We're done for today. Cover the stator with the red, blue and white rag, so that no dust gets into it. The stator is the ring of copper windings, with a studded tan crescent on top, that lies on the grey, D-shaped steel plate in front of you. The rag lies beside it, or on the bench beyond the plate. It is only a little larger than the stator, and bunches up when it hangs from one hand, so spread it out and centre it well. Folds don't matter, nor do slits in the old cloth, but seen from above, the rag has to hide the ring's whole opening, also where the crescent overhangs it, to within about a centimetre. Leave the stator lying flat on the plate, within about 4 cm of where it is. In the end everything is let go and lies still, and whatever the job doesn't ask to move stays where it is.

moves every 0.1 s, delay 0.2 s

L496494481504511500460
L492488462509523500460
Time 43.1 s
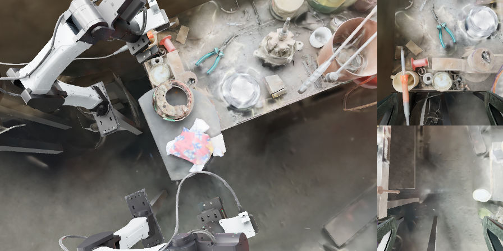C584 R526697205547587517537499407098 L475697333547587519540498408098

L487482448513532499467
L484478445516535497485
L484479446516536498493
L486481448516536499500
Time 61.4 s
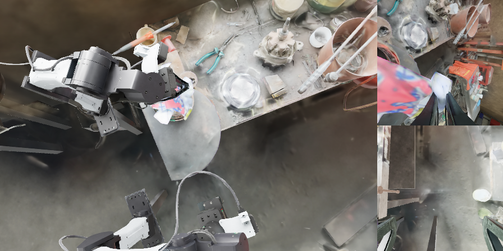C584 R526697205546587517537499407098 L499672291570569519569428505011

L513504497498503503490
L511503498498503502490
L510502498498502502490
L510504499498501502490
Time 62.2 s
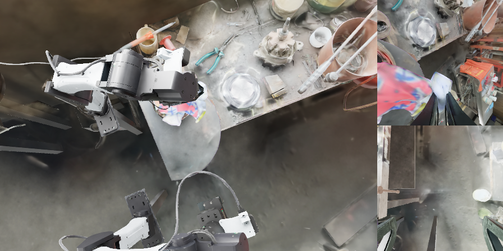C584 R526697205546587517537499407098 L507680290561578516578438505011

L506502499499501501490
L507502499499501501490
L506502499499500501490
L505499499
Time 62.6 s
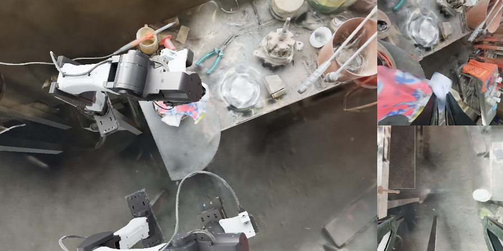C584 R526697205546587517537499407098 L509683290558580515580440505011

L503496499
L502493500
L501493500
L502493500
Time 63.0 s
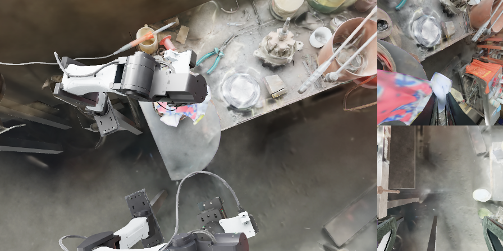C584 R526697205546587517537499407098 L510684290556581515582443505011

L502494500
L501495500
L501498500
hold
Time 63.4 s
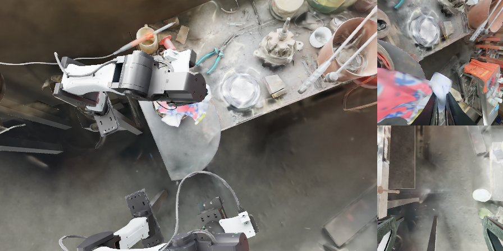C584 R526697205546587517537499407098 L510683290558580515581441505011

hold
hold
hold
L500503505499498500490
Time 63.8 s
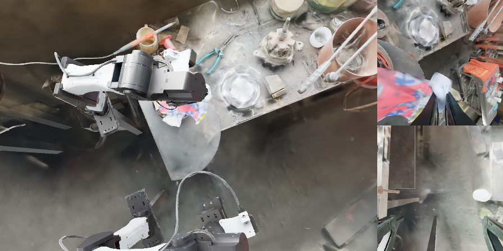C584 R526697205546587517537499407098 L510683290558580515581441505011

L500506510498496501490
L499509514498495502490
L498511514497495502490
L497513510497495503490
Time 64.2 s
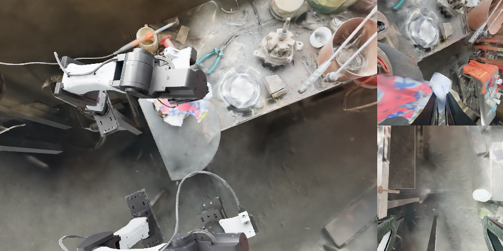C584 R526697205546587517537499407098 L511684292557581515581441508011

L494512506496495504490
L493506502497496503490
L493508502497496504490
L494510502498496504490
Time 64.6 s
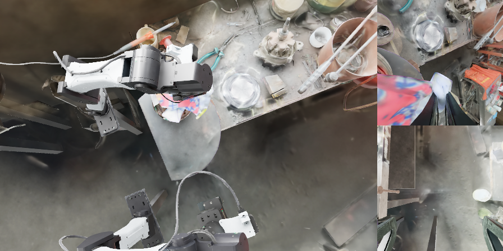C584 R526697205546587517537499407098 L512688295553583516582445513011

L496511503498496504490
L496513502498496505490
L496515502498496506490
L497517502498497507490
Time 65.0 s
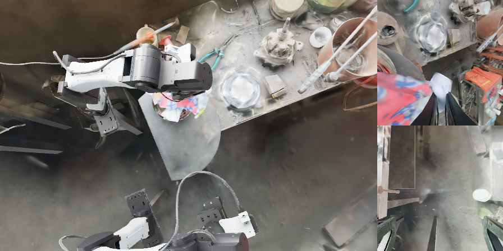C584 R526697205546587517537499407098 L511689296551584516583446517011

L498517502498497507490
L498514501498498506490
L498511500499499504490
L498507499
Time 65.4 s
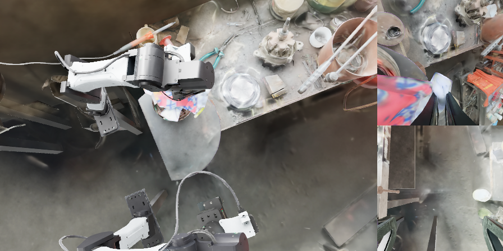C584 R526697205546587517537499407098 L510691297547587516584450520011

L498507499
L498506499
L498506499
L498505499
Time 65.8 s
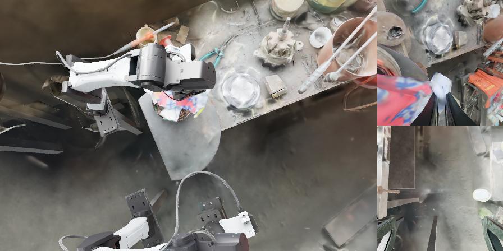C584 R526697205546587517537499407098 L510692297546587516585451521011

L498503499
L499501499
hold
hold
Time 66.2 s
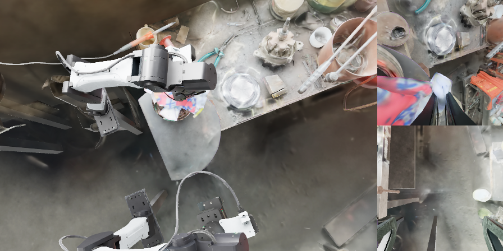C584 R526697205546587517537499407098 L510694297544588516586453521011

L497499495
L496500491
L496499493
L495499494499499500490
L495499497499498500490
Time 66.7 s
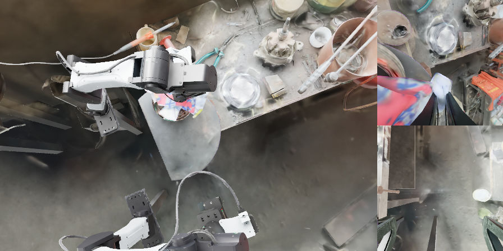C584 R526697205546587517537499407098 L510695296543589516586454522011

L495500497499498501490
L494502496499499502490
L494504496498499503490
L495505495498500503490
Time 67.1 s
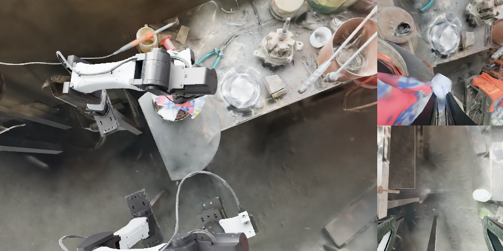C584 R526697205546587517537499407098 L509696295541590516587456524011

L496504495
L497503496
L498501496
L498500497
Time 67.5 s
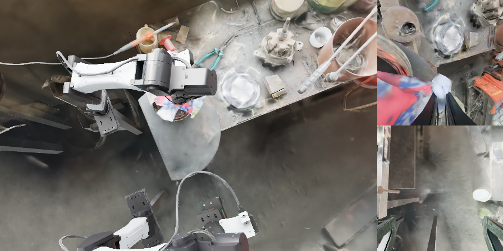C584 R526697205546587517537499407098 L508697295539591515587458525011

L498499497
L498499497
L498499497
L499499498
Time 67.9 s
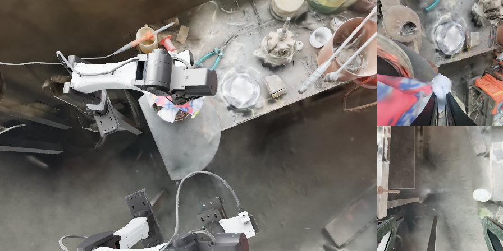C584 R526697205546587517537499407098 L508698295539591515588459525011

L499499499
hold
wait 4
L501498500500500499522
L502496501501499498522
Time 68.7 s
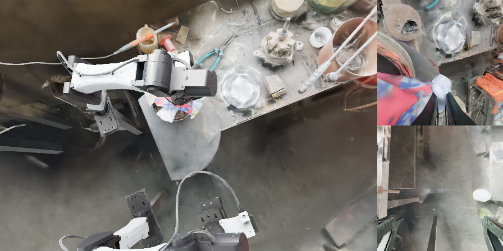C584 R526697205546587517537499407098 L508698294538591514588459525011

L503495501501499497516
L504494503501499496500
L504488504502500494500
L503482504503500492500
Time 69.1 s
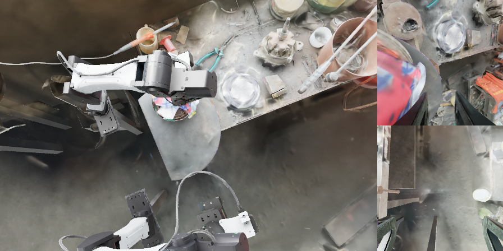C584 R526697205546587517537499407098 L508698294539591514588459525031

L501472505505501490500
L501464505506501487500
L494460511508505486500
L486462517509510487500
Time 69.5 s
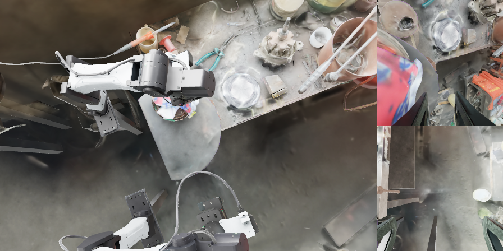C584 R526697205546587517537499407098 L508694293543589514586455524031

L480464523511515488500
L476471527512518491500
L475480528513521493500
L475485526513524495500
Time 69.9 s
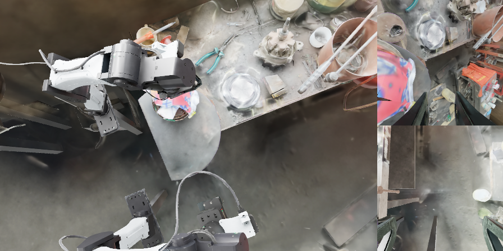C584 R526697205546587517537499407098 L503682297557581514580441514031

L473491526513524496500
L473494525513525497500
L480497518511521498500
L481498516511522498500
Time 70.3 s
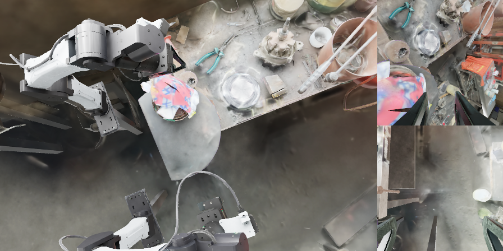C584 R526697205546587517537499407098 L492677307565575512576436494031

L482499517510521498500
L482498517510520497500
L489497508508516497500
L492498506507515498500
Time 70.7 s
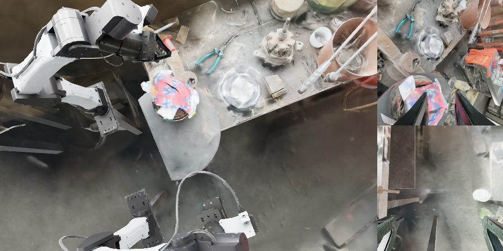C584 R526697205546587517537499407098 L484677315568573508573435478031

L492499507506513498500
L492499510506511498500
L493498508505511498500
L494498506505510498500
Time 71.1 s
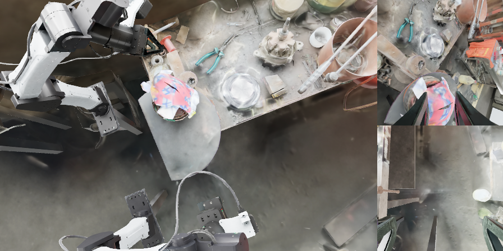C584 R526697205546587517537499407098 L479677318570572504569435467031

L496497506505509498500
L497497507505508498500
L496496507504507498500
L497496508504506497500
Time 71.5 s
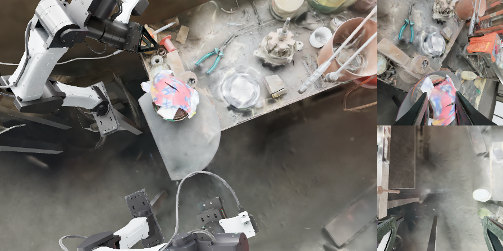C584 R526697205546587517537499407098 L476677320570572501566436460031

L500495506504505497500
L502495505504504497500
L502496504503503498500
L502496504502502499500
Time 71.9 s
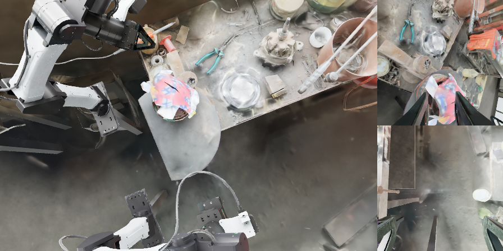C584 R526697205546587517537499407098 L475677321571571499564436457031

L502496505
L502496505
L503496505
L502497503
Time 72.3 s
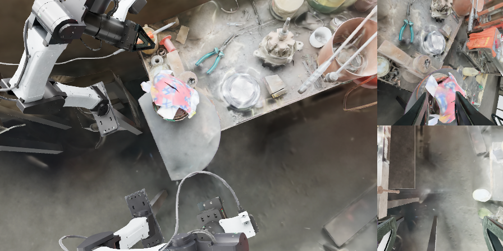C584 R526697205546587517537499407098 L474677321571571499563436455031

L502498502
L501499501
hold
hold
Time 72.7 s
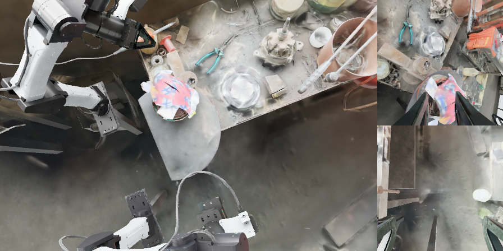C584 R526697205546587517537499407098 L475676322571570499562436454031

hold
hold
hold
hold
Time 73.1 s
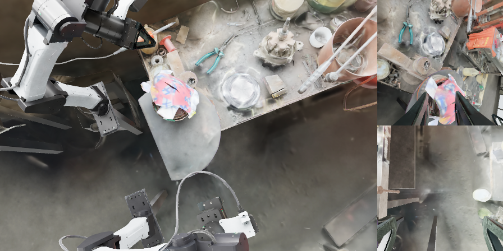C584 R526697205546587517537499407098 L475676322571570499562436454031

hold
hold
hold
hold
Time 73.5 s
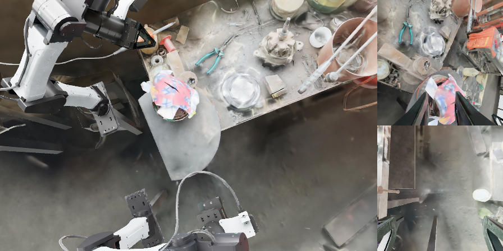C584 R526697205546587517537499407098 L475676322571570499562436454031

hold
hold
hold
hold
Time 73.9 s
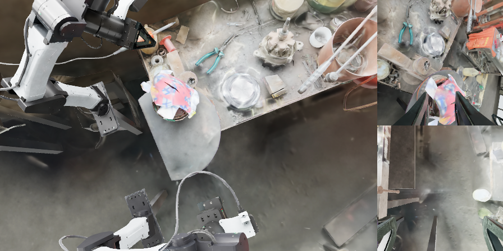C584 R526697205546587517537499407098 L475676322571570499562436454031

done
